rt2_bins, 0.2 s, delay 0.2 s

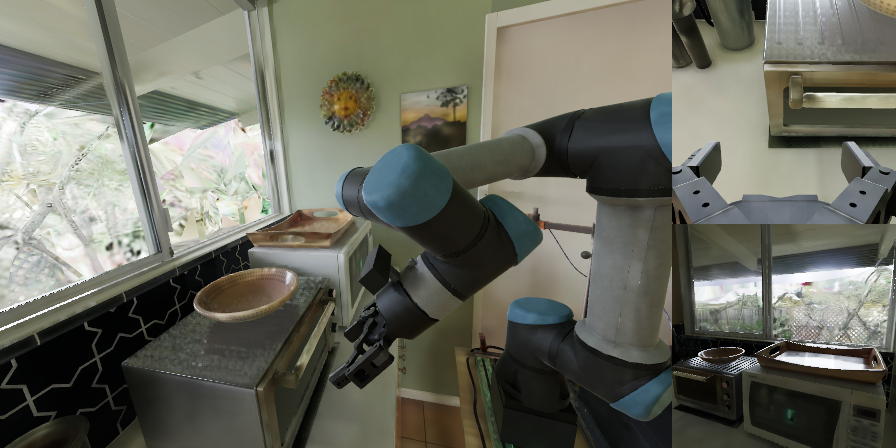R 355 360 316, 70 9 -71, 12 -99 0, 85. Camera 228 660 597, 37 -90 -22, -93 -37 -7

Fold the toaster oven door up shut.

1 128 128 128 128 128 128 0
